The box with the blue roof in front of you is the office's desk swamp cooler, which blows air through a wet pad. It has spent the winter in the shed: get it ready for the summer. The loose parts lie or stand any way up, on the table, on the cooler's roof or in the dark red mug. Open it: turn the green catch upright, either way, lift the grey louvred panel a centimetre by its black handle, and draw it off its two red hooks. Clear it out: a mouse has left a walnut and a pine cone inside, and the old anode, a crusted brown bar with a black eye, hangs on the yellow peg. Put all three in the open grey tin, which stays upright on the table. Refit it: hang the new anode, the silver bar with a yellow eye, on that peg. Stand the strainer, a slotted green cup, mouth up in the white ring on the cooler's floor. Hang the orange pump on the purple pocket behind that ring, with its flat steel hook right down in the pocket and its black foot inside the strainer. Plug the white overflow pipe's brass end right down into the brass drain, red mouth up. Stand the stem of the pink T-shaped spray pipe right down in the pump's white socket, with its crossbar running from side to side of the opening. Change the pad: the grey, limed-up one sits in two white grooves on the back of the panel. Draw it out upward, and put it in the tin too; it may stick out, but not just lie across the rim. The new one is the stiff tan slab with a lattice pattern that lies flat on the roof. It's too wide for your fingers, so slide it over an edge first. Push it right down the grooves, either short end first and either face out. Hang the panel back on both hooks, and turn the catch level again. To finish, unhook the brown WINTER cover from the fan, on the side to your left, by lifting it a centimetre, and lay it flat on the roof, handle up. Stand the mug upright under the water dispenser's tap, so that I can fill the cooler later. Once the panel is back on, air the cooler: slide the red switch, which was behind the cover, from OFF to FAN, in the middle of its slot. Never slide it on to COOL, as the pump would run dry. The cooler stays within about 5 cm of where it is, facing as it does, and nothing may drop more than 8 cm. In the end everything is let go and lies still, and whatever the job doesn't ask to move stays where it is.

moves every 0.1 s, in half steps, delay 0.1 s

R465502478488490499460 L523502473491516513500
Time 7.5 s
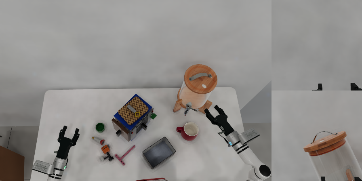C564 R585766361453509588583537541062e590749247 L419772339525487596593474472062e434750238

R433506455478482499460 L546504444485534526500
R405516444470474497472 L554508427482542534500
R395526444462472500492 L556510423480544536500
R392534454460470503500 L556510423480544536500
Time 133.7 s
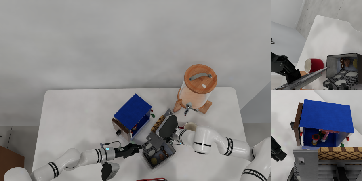C564 R526770336469587538568492573014e605707291 L495784314579552532467580450021e399708260

R431544530517506546490e521620421 L399566457450438465500
R456586499516498538490 L416552469458450471500
R470604485520490530490 L441534475467464476500
R485594488510496517490 L472512487482482486500
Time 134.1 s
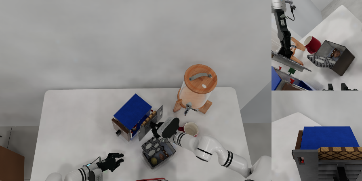C564 R515783340446569549566498575014e607725278 L477795307576548544505563423021e396717239

R486568498501500508490 L492504497495496494500
R485528506 L504496500
R492510499e491512493
R494498499e495510493 L504496502
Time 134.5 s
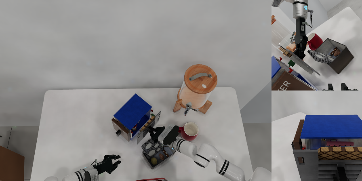C564 R514792340445567550566499575014e607732270 L476795306576547545508561421021e396717237

R498498498
hold
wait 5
R493512507
R485526512
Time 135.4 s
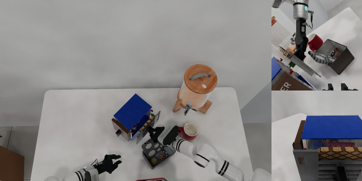C564 R513792341444566550567500575014e605733270 L477795306576547545508561421021e396717237

R478526517
R474516519498498498490
R472504521
R474502519
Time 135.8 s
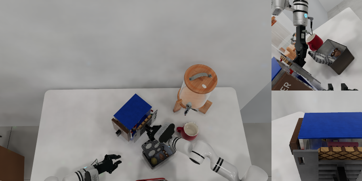C564 R510796344444567549566501575014e602734273 L477795306576547545508561421021e396717237

R485502512
R487500512
R487498512
R487498512
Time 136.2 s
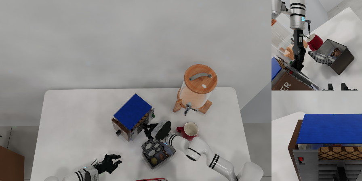C564 R506796347444567549566500575014e598734276 L477795306576547545508561421021e396717237

R493506507
R496510502e491510493
R498512500
R498514500
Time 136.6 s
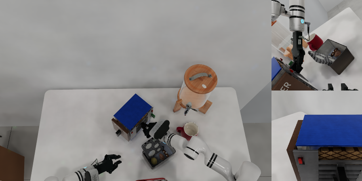C564 R505798347444567549566500575014e597735277 L477795306576547545508561421021e396717237

R500510500
R500506498
hold
hold
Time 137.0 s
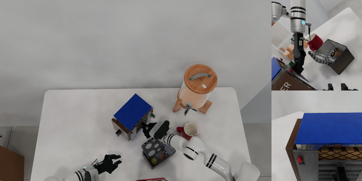C564 R505799347444567549566500575014e597736276 L477795306576547545508561421021e397719237

R500502500500500500514 L482500518488482481500
R500502500500500500514 L464502538474464463500
R520478482500500502512 L455506545467456453500
R544456465502500502500 L459502547468456449500
R568460494514500517500 L457500549468454449500
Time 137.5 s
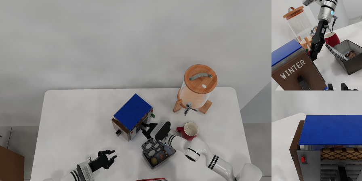C564 R508794344443566549565501576027e601733274 L468796316574535558547535419021e400724236

R578478529526500531500 L457500547468454451500
R576516552528506533500 L464502538475464461500
R549520541520506520500 L484502518488482479500
R538524548525502521500 L488500515490486483500
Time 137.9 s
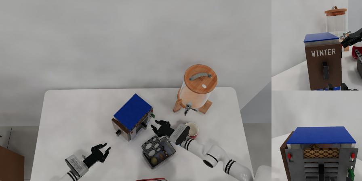C564 R520793351433544559566501575027e608728273 L461796323566527570571506430021e404729235

R510522553525500523500e434530542 L491500511492490487500
R487530546522498516500 L494502505498496496500
R457512533511496511500
R459512527
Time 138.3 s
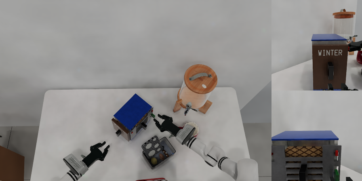C564 R520798360428526564567500574027e598732278 L460796324565526572574500433021e404730235

R476504517
R491502505
hold
hold
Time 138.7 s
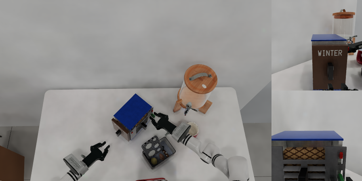C564 R517798362428526564566500575027e593734281 L460796324565526572574500433021e404730235

hold
R500502500500500500482
R500502500500500500482
R500500500500500500489
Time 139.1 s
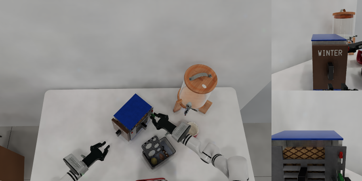C564 R517798363428526564566500575010e593734281 L460796324565526572574500433021e404730235

hold
hold
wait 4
R500500500474510523500
R500500500447520546500
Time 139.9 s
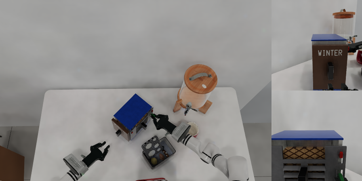C564 R517798363428526564568511572008e593734281 L460796324565526572574500433021e404730235

R500500500436522556500
R498500498434524560500
R498500498434524560500e501506494
R498500498432524560500
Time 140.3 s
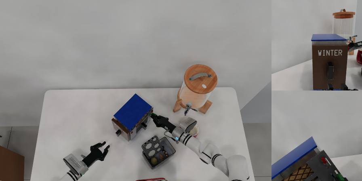C564 R517798363428526564560570539010e593734281 L460796324565526572574500433021e404730235

R498500498434524560500
R498500498434524560500
R498498498449518546500
R498498498462514535500
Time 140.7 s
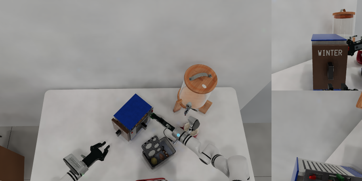C564 R517798363428526565528596492010e593734281 L460796324565526572574500433021e404730235

R498498498480506518500e501506492
R498498500495500507500e501508490
hold
hold
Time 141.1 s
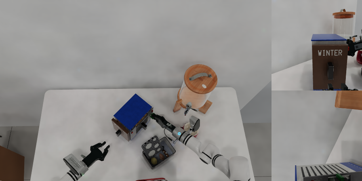C564 R517798363428526564520596482010e594734280 L460796324565526572574500433021e404730235

hold
hold
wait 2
R498498500500500500514 L523502528500500500508
R498498500500500500514 L549502555500500500508
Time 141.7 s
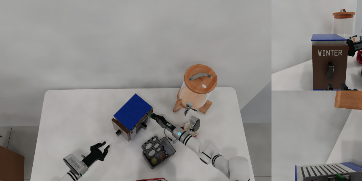C564 R517798363428526564519597482014e595733280 L460797326564527572574500433023e405731237

R529492475501498494510 L562498565502500498505
R561488453505496487500 L557500562
R592494443508486465500 L546506551
R600500442514476442500 L537506542
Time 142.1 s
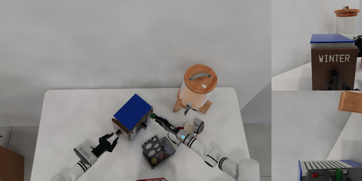C564 R525796355427531561531594488024e605727276 L471797338564526572574500433028e409735244

R604498444516472432500e593404469 L521504522
R602498442516472432500e577406465 L509498509
R602496444520472431500
R602498444519472433500
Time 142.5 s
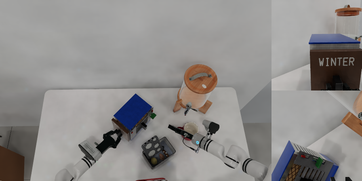C564 R544795343437557553572569512024e621709270 L474798340565526572574500433028e412736247

R600498442517472434500
R600498444517472434500
R583496454514478446500
R568498464511484456500
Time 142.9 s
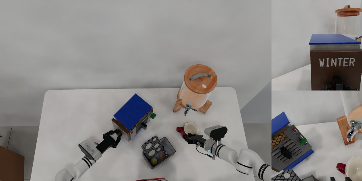C564 R562794333456574550589530534024e628697263 L474798340564526572574500433028e412736247

R538500480505492477500
R515502492501498492500
R506502497
R504502498
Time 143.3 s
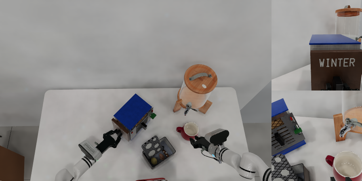C564 R567793331461577551590520538024e629694260 L474798340564526572574500433028e412736247

R504500498
R504502498
R504502498
hold
hold
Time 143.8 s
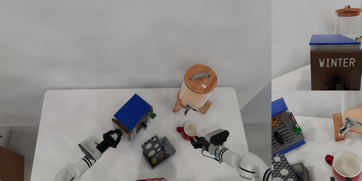C564 R567794330462577550590520538024e629694260 L474798341564526572574500433028e412736247

hold
L500500500500500500472
L500500500500500500472
L500500500500500500484
L500500498500500500487
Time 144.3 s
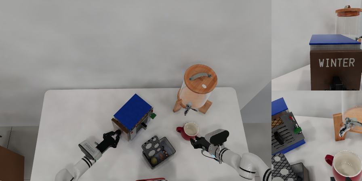C564 R567794330462577550590520538024e629694260 L474798341564526572574500433014e412736247

L500500500500500500487
L498500500500500500487
L498492500
L500482500
L498484500
L498492500
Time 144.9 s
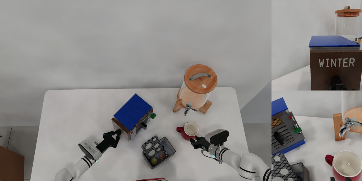C564 R567794330462577550590520538024e629694260 L474796340565526572574500433014e410735246

L489498489
L482500480
L473488473
L474476469
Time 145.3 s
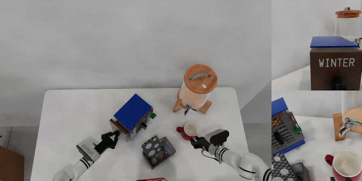C564 R567794330462577550590520538024e629694260 L471795337564526572574500433014e407732244

L469458475514512531490
L466446484525524560490
L468438498530532567490
L472446505530534569490
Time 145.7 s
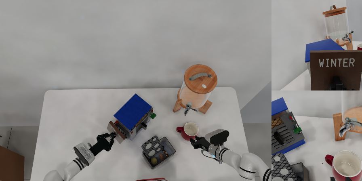C564 R567794330462577550590520538024e629694260 L467785334565536567559532426014e398719242

L484444518530538569490
L489444523528542567490
L495446531526546568490
L502446536526548566490
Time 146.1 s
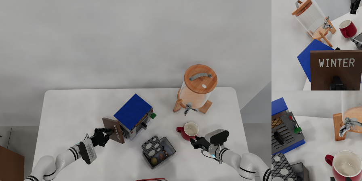C564 R567794330462577550590520538024e629694260 L465775337561555556512563424014e394697254

L511442545527550563490
L516442549525552562490
L526440549523556560490
L534440550523558558490
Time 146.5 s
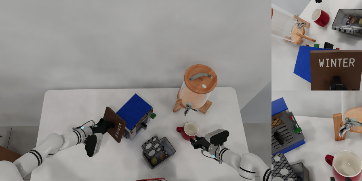C564 R567794330462577550590520538024e629694260 L467767344551573544457567439014e404674271

L544446547522562554490
L543460541520564556490
L544474533516564553490
L550476531514568551490
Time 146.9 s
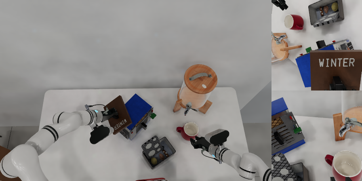C564 R567794330462577550590520538024e629694260 L474758353538585536415548476014e420664282

L551488526509568547490
L555496524509570545490e585530553
L554510518509574541490e582548549
L550524514507576540490
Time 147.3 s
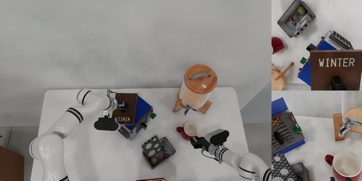C564 R567794330462577550590520538024e629694260 L484756359525593527405517528014e437667292

L546544511502572532490
L549554507501570526490
L528560499498538514490
L513554492496510504490e519548508
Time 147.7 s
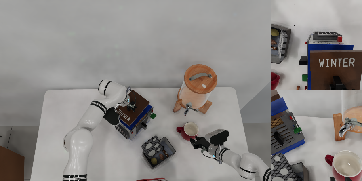C564 R567794330462577550590520538024e629694260 L492765361517596520425500567014e452678298

L502530496e494528505
L494514499
L496502500
hold
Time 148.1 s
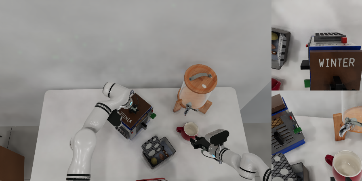C564 R567794330462577550590520538024e629694260 L492769361517597519426500567014e454683299

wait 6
L500500500500500500514
L500500500500500500514
L500500500500500500512
hold
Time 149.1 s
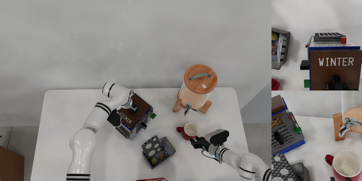C564 R567794330462577550590520538024e629694260 L492769361517597519426500567026e454682298

hold
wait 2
L493466491502500498500
L484432484
L451440473518496482500
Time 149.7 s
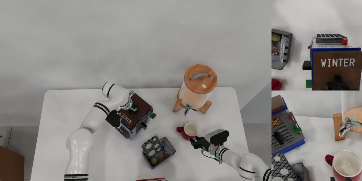C564 R567794330462577550590520538024e629694260 L491763359518596519426500567026e444679296

L429468456530496466500
L397514443540496461500e268486389
L385542445544496461500e298520368
L400574449544498463500
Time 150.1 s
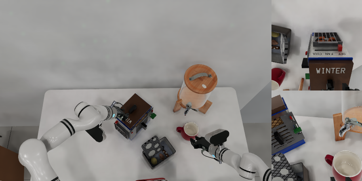C564 R567794330462577550590520538024e629694260 L478764350540582541427502568026e415677282

L415588463540496465500
L460584484531496472500
L488584501517492476500e498580498
L520560514508498485500e527534541
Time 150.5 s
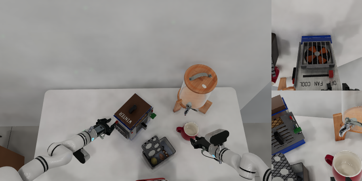C564 R567794330462577550590520538024e629694260 L465782347550562560422502562026e398693267

L543524523512512497500
L534506518508506499500
L508508501
L500504498e503494506
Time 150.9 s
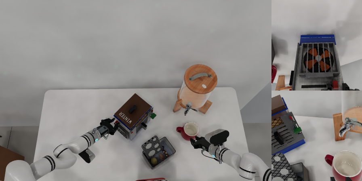C564 R567794330462577550590520538024e629694260 L471784350553558561425499566026e401698271

Le505492507
L502496504
hold
L498504498
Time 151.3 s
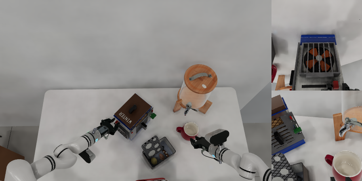C564 R567794330462577550590520538024e629694260 L471784350553558561425499566026e401698271

hold
hold
hold
hold
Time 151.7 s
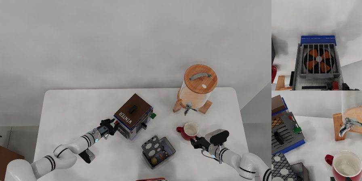C564 R567794330462577550590520538024e629694260 L471785350553559561425499566026e401698271

Le505492507
L507500493e495508493
L515496488
L520504478
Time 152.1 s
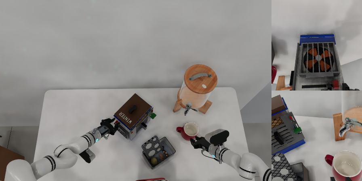C564 R567794330462577550590520538024e629694260 L472784349554558561426497567026e401699270

L519508476494498497500e485572441
L518506478e491600422
L522506477493496495500e495606418
L521506475493496493500e497608418
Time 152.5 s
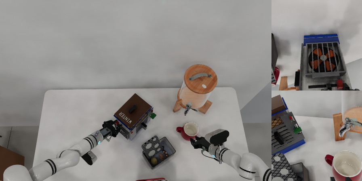C564 R567794330462577550590520538024e629694260 L474784347553558562427495568027e400703267

L523506475493496493500e500610415
L521506475491496493500e503610417
L521506475491496493500e507608419
L518506478491496495500e509604422
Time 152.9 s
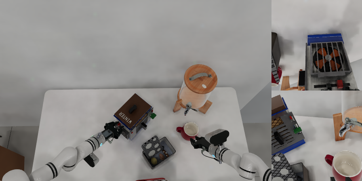C564 R567794330462577550590520538024e629694260 L476784345553558562426495568027e399708263

L516506480491496493500e510594430
L514508480491498493500e512578442
L516508478489500491500e509554459
L516508478489498491500e506526481
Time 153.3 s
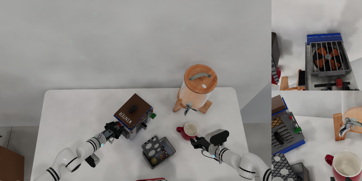C564 R567794330462577550590520538024e629694260 L477784345553558562426497567027e400717257

L508510485494498497500
L505508491
L503506492
L503506494
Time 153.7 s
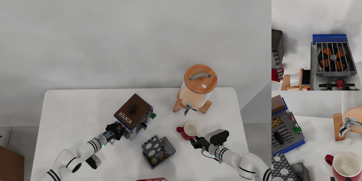C564 R567794330462577550590520538024e629694260 L478784344553558561425499566027e400719255

L503506494
L503504494
L502502496
hold
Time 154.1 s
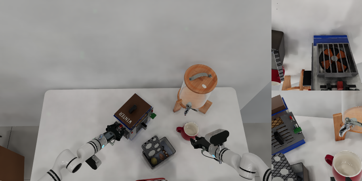C564 R567794330462577550590520538024e629695261 L478785343553559561425500566027e400718254

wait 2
R484514522500500500508 L488494497
R471528544500498500508 L477486495
R474520533500498502505 L480488498
R475518529 L476476485
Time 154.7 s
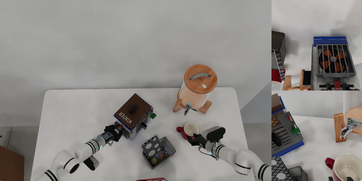C564 R564797336462577550590520539031e627698266 L476783342553559560425500566027e398715253

R475522531 L471466471
R474522533 L463468472
R484512518 L476482487
R489514509 L483486488
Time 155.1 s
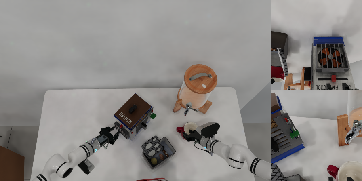C564 R560801341461577550590520539031e624702271 L471778337554559560425500566027e394708250

R491518509498498500500 L484482486
R491518509 L480484486e489460493
R491512509 L483486490e492464497
R493508505 L490488497
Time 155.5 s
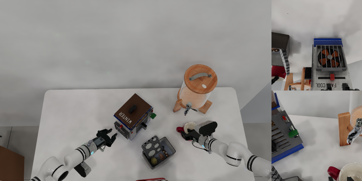C564 R559804343461578550590520539031e622704274 L468775333554559560425500566027e392703248

R494510503 L496492500
R494512505
R494514503
R494514505
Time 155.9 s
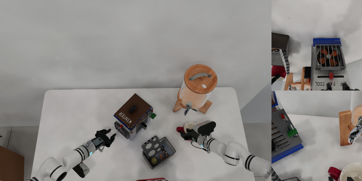C564 R558806343461578550590520539031e621705274 L468775333553559560425500566027e392701248

R494512503
R496508500
hold
hold
